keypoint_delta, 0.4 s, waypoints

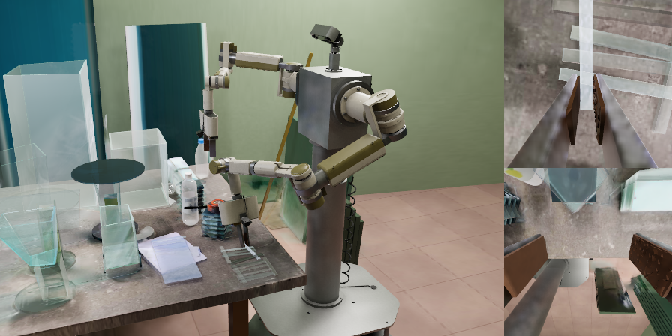R -183 660 2021, 0 100 0, -35 0 94, 83. L -26 893 1628, 16 94 -31, -88 0 -48, 12. Camera 913, 0 34 94, 100 0 0

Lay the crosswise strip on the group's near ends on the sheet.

R500500500502500496499500504 L508481484496510532476509521
